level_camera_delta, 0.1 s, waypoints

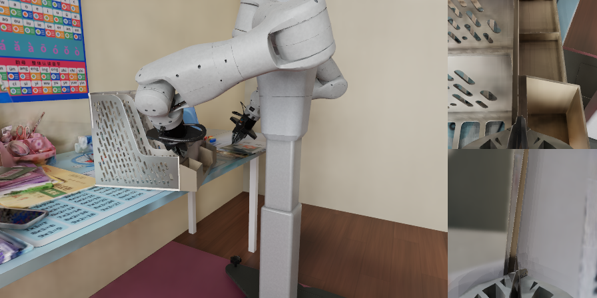R 41 289 1374, -48 83 28, -72 -55 42, 0. L -118 207 834, 10 73 67, 99 0 -15, 4. Camera 306, 0 22 97, 100 0 0

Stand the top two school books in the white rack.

R509505494498500498500 L500500500500501499496
